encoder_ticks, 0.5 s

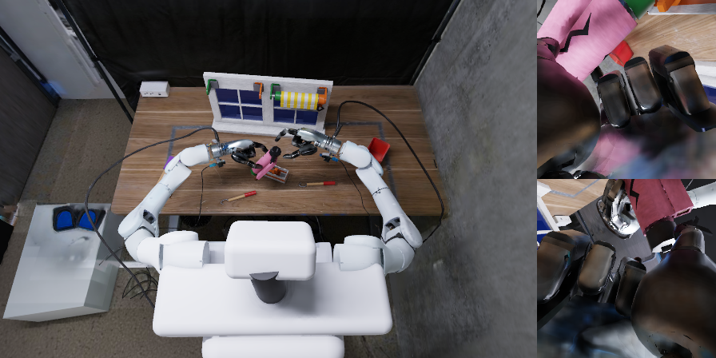R joints -39 -46 -26 -90 21 39 36, 467 -32 303, -33 88 -34, -86 -43 -27, 56, tips -28 -129 246, -27 -199 247, -5 -142 145, 21 -138 143, 37 -147 131. L joints 34 52 38 -90 -22 -25 -40, 457 42 216, -51 -77 -39, 86 -47 -20, 40, tips -44 142 232, -45 194 230, -20 155 132, 0 156 130, 15 166 116. Camera -180 -10 1308, 46 2 -89, 2 -100 -2
1603,1525,1753,1019,2282,2488,2460,56,-28,-129,246,-27,-199,247,-5,-142,145,21,-138,143,37,-147,131,2432,2639,2484,1026,1793,1759,1591,40,-44,142,232,-45,194,230,-20,155,132,0,156,130,15,166,116

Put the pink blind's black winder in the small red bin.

1589,1536,1745,990,2246,2468,2430,54,-28,-129,246,-27,-199,247,-5,-142,145,21,-138,143,37,-147,131,2432,2639,2484,1026,1792,1759,1591,15,-44,142,232,-45,194,230,-20,155,132,0,156,130,15,166,116
